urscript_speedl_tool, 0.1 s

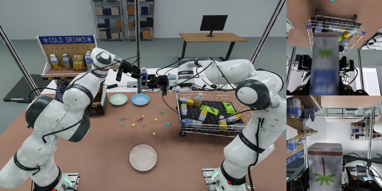R -8 514 834, -100 -1 -3, 3 0 -100, 69. L 4 475 836, 87 49 3, -4 1 100, 49. Camera 996, 0 61 79, 100 0 0

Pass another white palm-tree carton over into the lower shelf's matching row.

speedl(in_tool([0.002, 0.001, -0.045, 0.03, 0.02, 0.03]), a=5) # right
rq_move(26) # right
speedl(in_tool([0.038, 0.002, -0.063, -0.01, 0.01, 0.02]), a=5) # left
rq_move(227) # left
